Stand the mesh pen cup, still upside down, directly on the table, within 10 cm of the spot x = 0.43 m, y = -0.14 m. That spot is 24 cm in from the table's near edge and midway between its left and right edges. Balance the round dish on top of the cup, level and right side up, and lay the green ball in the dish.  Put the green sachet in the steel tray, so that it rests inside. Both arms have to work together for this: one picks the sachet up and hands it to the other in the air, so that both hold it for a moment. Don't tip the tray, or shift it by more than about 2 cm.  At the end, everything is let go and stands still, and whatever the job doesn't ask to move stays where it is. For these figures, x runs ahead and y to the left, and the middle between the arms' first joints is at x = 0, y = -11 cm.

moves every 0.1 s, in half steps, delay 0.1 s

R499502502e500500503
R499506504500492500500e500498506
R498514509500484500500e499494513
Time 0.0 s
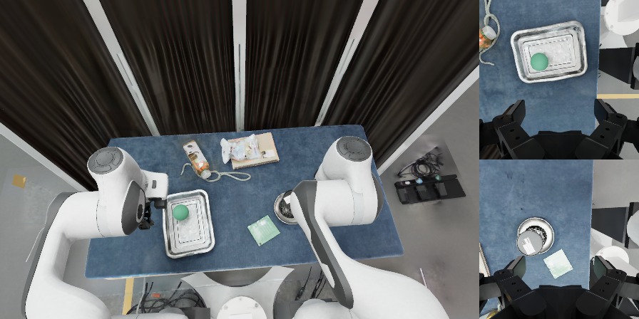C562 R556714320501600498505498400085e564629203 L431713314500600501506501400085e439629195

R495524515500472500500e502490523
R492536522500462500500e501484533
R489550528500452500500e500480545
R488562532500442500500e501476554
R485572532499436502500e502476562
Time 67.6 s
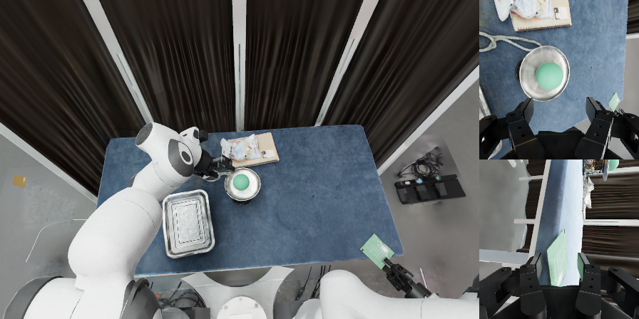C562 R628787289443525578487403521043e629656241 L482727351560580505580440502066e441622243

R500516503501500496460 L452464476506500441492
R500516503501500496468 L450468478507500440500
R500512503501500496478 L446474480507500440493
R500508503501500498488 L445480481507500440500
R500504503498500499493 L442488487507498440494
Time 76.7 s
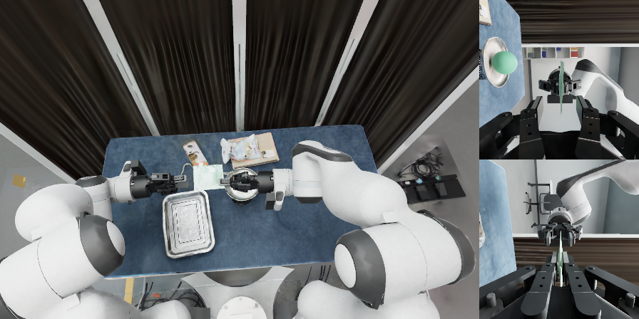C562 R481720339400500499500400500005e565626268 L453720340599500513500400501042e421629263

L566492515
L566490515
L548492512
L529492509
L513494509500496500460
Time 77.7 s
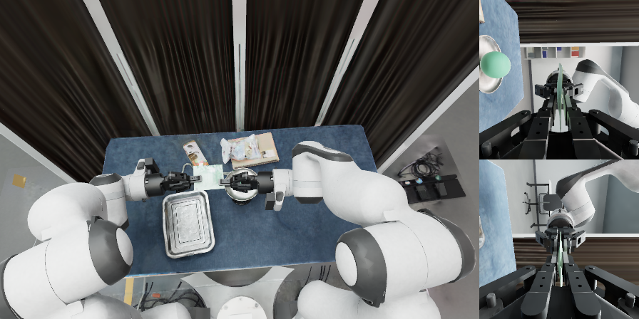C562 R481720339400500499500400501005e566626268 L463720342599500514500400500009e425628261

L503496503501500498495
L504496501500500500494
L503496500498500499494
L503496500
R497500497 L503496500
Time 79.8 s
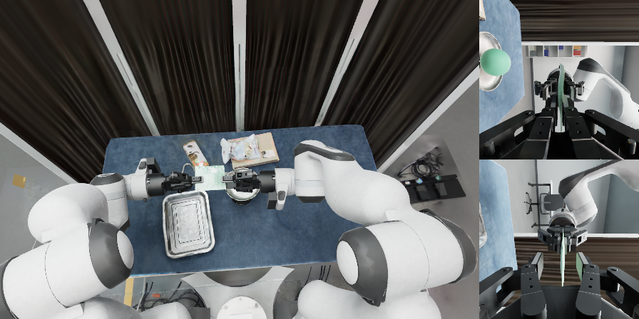C562 R484721340400501499499400500042e567626268 L464721340599504512503400502005e426627260

R585474494 L451576468507518541495
R583464490 L454580471509518542495
R580450487 L456582475509520542495
R580442484 L457584476509520542495
R560452483 L460586479509522542495
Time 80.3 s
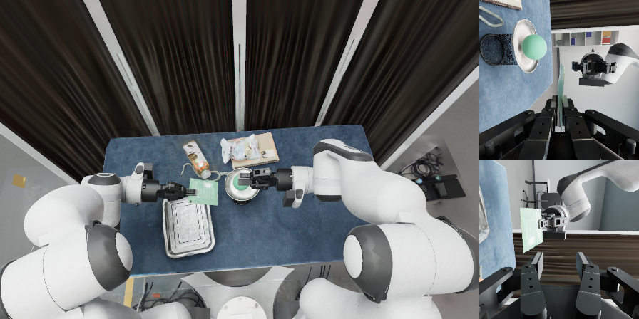C562 R497718342400498500502400498042e569626267 L457733334597525503525403500005e426627259

R540466482494498495500 L462586480509522542495
R520478480494498495500 L465588480509522542495
R511484478493498496500 L465588480509522542495
R510486479494498498500 L466590478509522542495
R510488479494498498500 L466592475507524541495
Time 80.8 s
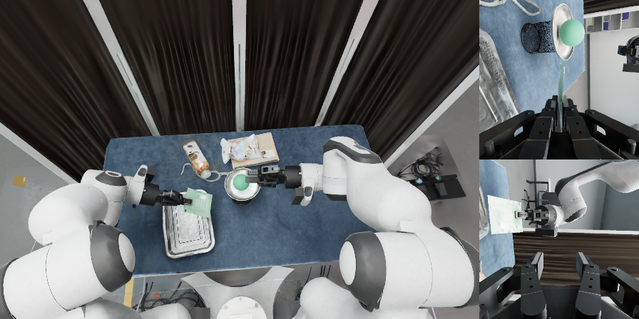C562 R502714342400499500501400498042e567624263 L452746330588547495547412495005e427626259

R510490485 L475570481505520531495
R509492489 L476566482505518528495
R507496495 L476562485506518527495
R504498498 L473564485506518527495
L478552489504516520495
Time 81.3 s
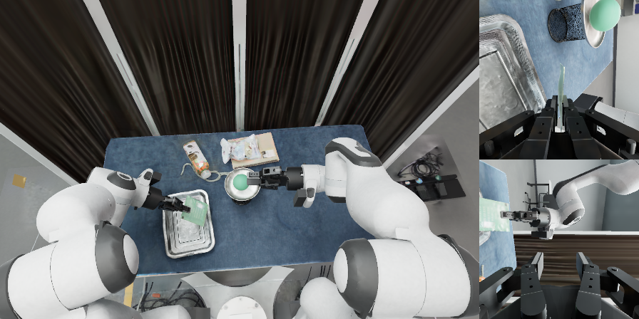C562 R503712339400500499500400500042e564623260 L449756326578562489561422490005e428626260

L481548491504514517495
L482544493504514517495
L481546494504514517495
L482544493503514515495
L484542494503514515495
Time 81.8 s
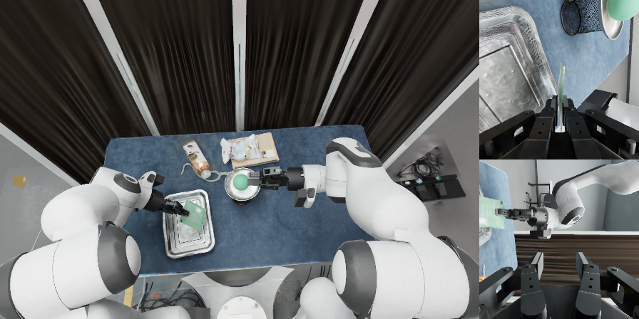C562 R503712339400501499499400500042e564623259 L447761325572568487567427487005e429627260

L483542496503512515495
L483542496503512515495
L484538497502510513495
L487532499501510508495
L489528501502510507495
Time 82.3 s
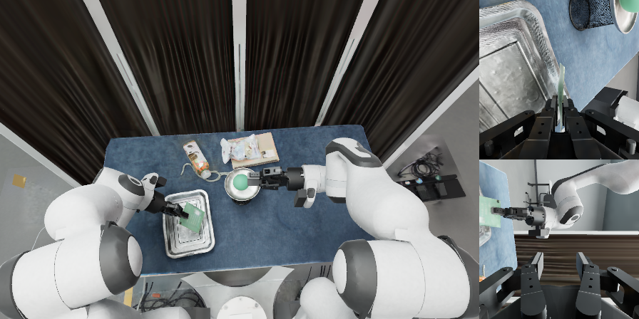C562 R503712339400501499499400500042e564623259 L446764323568572486571431485005e429627260

L487526502500508506495
L487524502500508506495
L487524502500508506495
L492522503502508504495
L495516506500506503495
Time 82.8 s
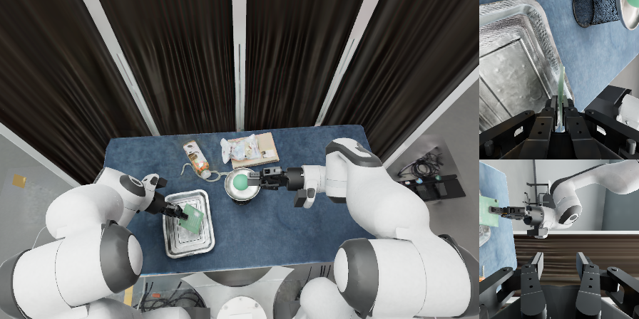C562 R503713339400500499500400501042e564623260 L445766323566574484572432484005e429627261

L496508507
L496502507
L496498505
L497496500
L498496499
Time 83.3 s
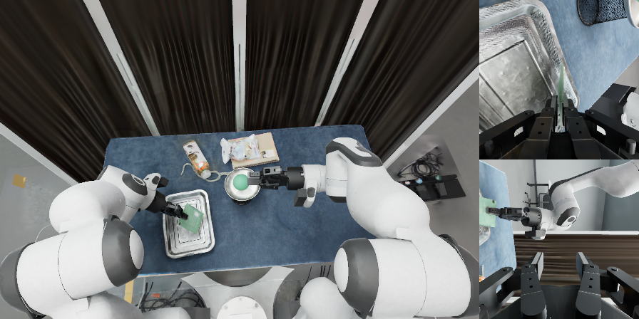C562 R503712340400500499500400500042e564623260 L444768324565574483572433482005e429628263

L500496497
L500496497
L500496497
L500496497
L500496497
L501496496
L501496496
L503496497
L503496497
L503496497
L503496497
L503496497
L503510497
L501524498
L501532498
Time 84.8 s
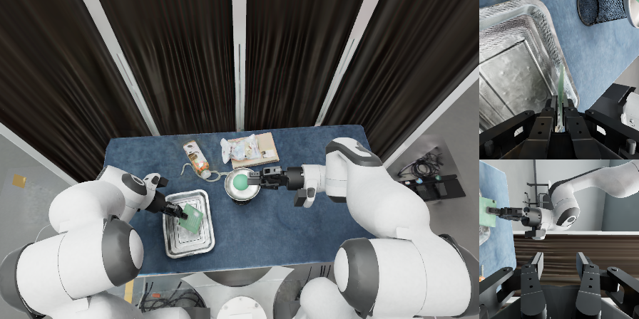C562 R503712340400500499500400500042e564623260 L444768324565574483572433482005e429628264

L500540500
L499536504
L498532509
L491524513503496503517
L487516518504496501517
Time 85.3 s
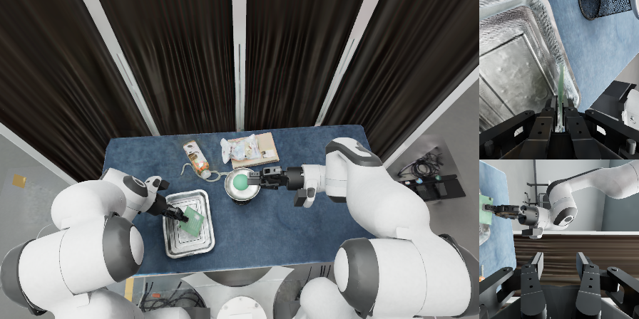C562 R503712340400500499500400500042e564623260 L445770322565573481571432482006e428629265

L477528520504496501516
L470542522503496503507
L468556525
L468568525
L473570525
